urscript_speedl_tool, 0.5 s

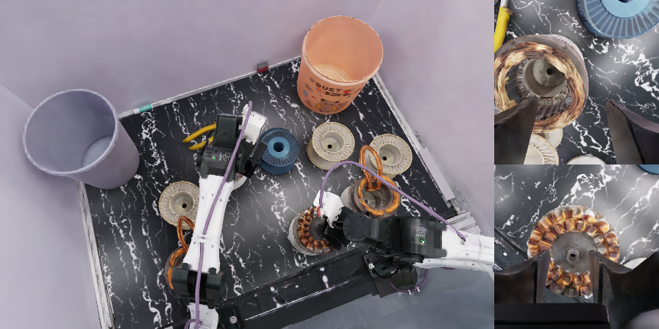R 200 844 109, -62 72 32, 46 0 89, 39. L -19 847 293, 26 85 46, 87 0 -49, 73. Camera 1045, 0 95 31, 100 0 0

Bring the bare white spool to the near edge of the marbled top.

speedl(in_tool([0.002, -0.001, -0.003, 0.00, 0.01, 0.00]), a=5) # right
rq_move(140) # right
speedl(in_tool([-0.044, -0.004, 0.074, 0.00, -0.15, -0.02]), a=5) # left
rq_move(42) # left
